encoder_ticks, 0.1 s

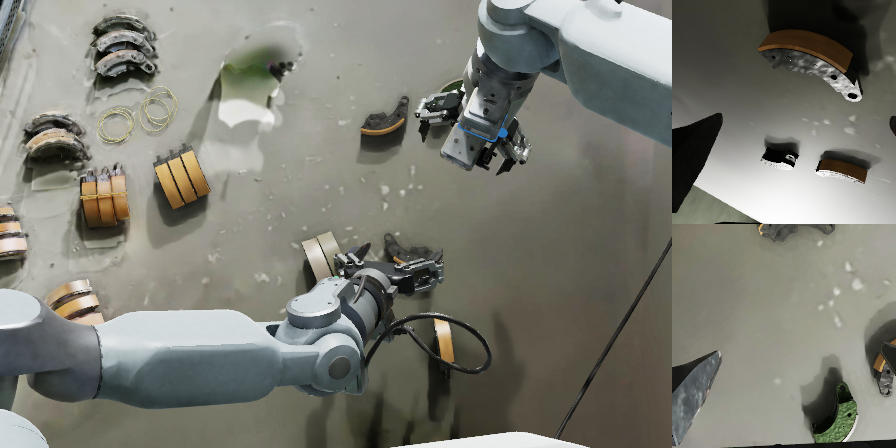R joints 2 53 -72 73 -9 21 -62, 410 -177 122, -22 13 -97, 53 85 0, 101. L joints 25 -67 79 -89 84 16 39, 312 -98 55, 45 -45 -77, 24 89 -38, 101. Camera 138 18 1331, 17 -2 -99, -13 -99 0
2073,2653,1229,2880,1942,2287,1345,101,2330,1289,2949,1032,3000,2231,2490,101

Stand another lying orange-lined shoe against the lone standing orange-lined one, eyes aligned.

2075,2653,1230,2877,1943,2289,1345,101,2309,1245,2991,1053,3052,2196,2560,101
